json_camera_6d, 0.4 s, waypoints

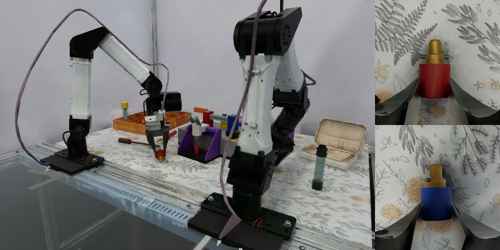R 269 119 815, -21 69 69, 89 -16 43, 28. L -96 102 899, 16 94 -29, -98 13 -14, 28. Camera 350, -1 -97 -26
{"right": {"position": [0.269, 0.119, 0.815], "rotation": [-0.403, -0.709, 0.578, 0.890, -0.155, 0.429], "gripper": 0.028}, "left": {"position": [-0.096, 0.102, 0.899], "rotation": [0.091, -0.303, -0.949, -0.982, 0.128, -0.136], "gripper": 0.028}}

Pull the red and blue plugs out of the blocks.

{"right": {"position": [0.267, 0.119, 0.814], "rotation": [-0.399, -0.710, 0.580, 0.890, -0.148, 0.432], "gripper": 0.043}, "left": {"position": [-0.098, 0.102, 0.900], "rotation": [0.098, -0.297, -0.950, -0.983, 0.118, -0.138], "gripper": 0.043}}
